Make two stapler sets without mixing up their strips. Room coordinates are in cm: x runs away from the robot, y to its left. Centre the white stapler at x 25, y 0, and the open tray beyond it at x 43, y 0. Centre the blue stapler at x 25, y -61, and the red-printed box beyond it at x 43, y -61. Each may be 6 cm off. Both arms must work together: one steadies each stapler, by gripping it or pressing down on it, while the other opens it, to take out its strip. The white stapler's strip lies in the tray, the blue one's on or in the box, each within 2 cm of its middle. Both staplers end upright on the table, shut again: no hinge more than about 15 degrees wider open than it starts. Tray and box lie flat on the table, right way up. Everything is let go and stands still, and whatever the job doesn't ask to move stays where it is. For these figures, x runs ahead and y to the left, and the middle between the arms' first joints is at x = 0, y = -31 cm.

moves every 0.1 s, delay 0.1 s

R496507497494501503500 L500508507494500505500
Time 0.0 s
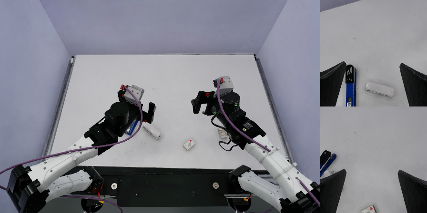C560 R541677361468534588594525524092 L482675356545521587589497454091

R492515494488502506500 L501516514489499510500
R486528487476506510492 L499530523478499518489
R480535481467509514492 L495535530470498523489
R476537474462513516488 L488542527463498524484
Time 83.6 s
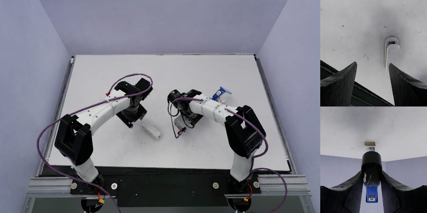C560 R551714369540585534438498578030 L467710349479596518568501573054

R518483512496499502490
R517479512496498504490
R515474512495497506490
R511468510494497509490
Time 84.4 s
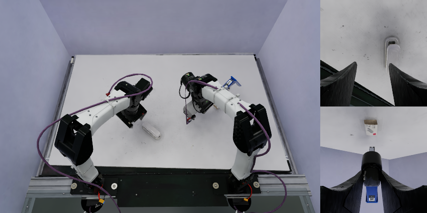C560 R561703377538588529440500580030 L467710349479596518568501573054

R495490493496497505490
R495492494497497505490
R495492496499498505490
R495491497499498505490
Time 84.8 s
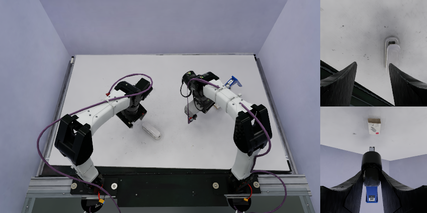C560 R562703376538589526440503580030 L467710349479596518568501573054

R495491498499498506490
R495491498499498506490
R494491498500498506490
R494491498500498505490
R495491499500498505490
R495491499500498505490
R495491498500498505490
R495491499500498505490
R495491499500498505490
R495491498500498505490
R495491499500498505490
R495491498500498505490
R495491499500498505490
R495491499500498505490
R494489498502498506490
R494487498503498506490
R493489498504498506490
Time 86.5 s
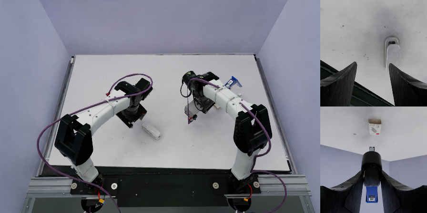C560 R562702376538589526439503580030 L467710349479596518568501573054

R493492497505498505490
R492498497505498504490
R492503497504498503490
R492506498504498502490
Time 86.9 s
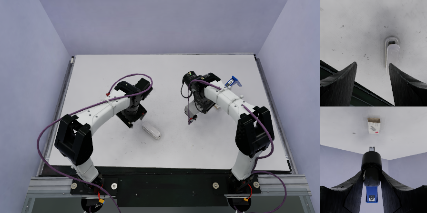C560 R561702375536589528439500579030 L467710349479596518568501573054

R494505500505499501490
R494506500505500501490
R495506500505500500490
R495506500504500500490
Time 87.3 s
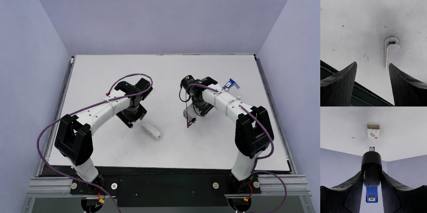C560 R560706374537588529438500578030 L467710349479596518568501573054

R496508500504500499490
R497509500
R497511500502500499490
R497511500
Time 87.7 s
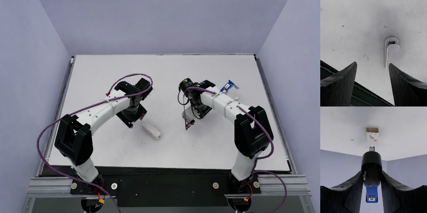C560 R559708374538587531438499578030 L467710349479596518568501573054

R497511500500500499490
R497513500
R498514499498500498490
R498511499
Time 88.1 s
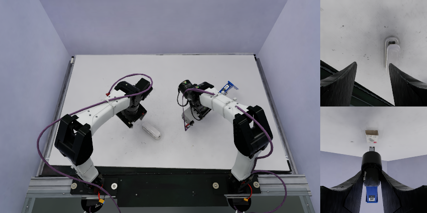C560 R559710374539587532438499579030 L467710349479596518568501573054

R499508499
R499505499
R499504499
R499504499
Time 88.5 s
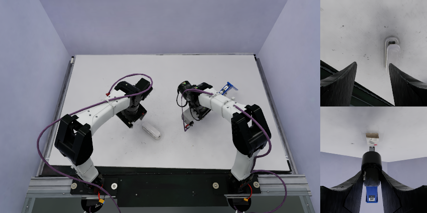C560 R559712374539587531438500579030 L467710349479596518568501573054

R499504498
R499504498
R499504498
R499504499
R499503499
R499503499
R499503499
R499503499
R499503499
R499503499
R500503499
R500502499
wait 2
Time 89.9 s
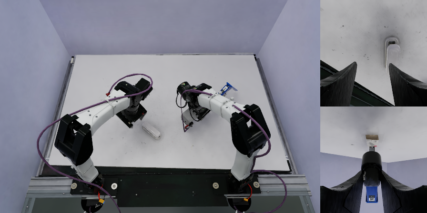C560 R558713374540587531438500578030 L467710349479596518568501573054

hold
R500502500
R499505499
R497507498
R495508496
R492507494
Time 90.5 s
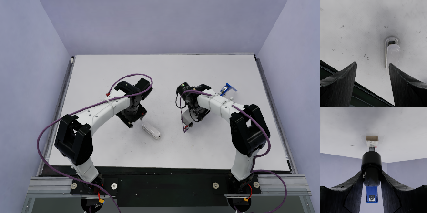C560 R558714374540586531438500578030 L467710349479596518568501573054

R490508492
R488508491
R488509490
R487509489
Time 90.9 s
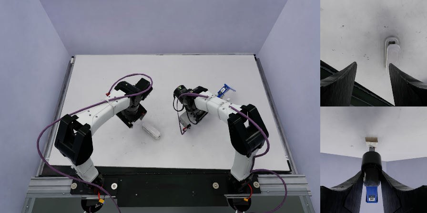C560 R556714373541585533438500578030 L467710349479596518568501573054

R487510487497500502490
R487511486497500502490
R488512485496500502490
R489513485496501502490
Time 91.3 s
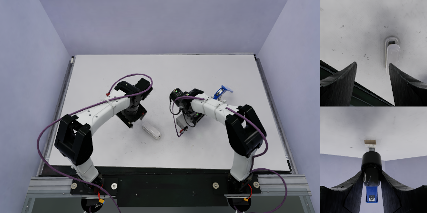C560 R552715371541584535437498578030 L467710349479596518568501573054

R489513486495501502490
R492512488495501503490
R494511489494500503490
R497510491494500503490
